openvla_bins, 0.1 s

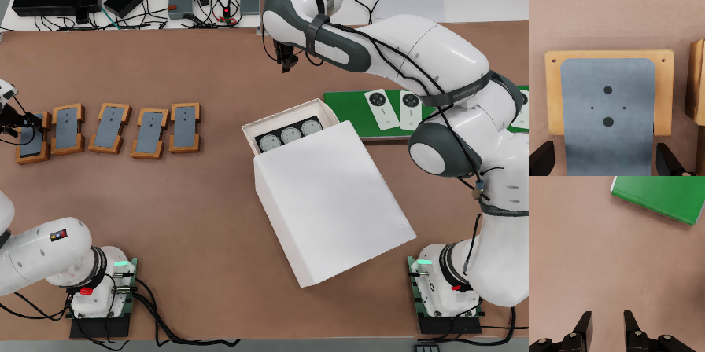R 57 -337 951, 2 36 93, 38 86 -34, 32. L -863 -158 1162, 1 35 94, 98 -18 5, 89. Camera 1047, -2 -35 -94

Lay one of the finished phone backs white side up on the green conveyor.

136 144 123 129 128 128 92 128 128 128 128 128 128 255
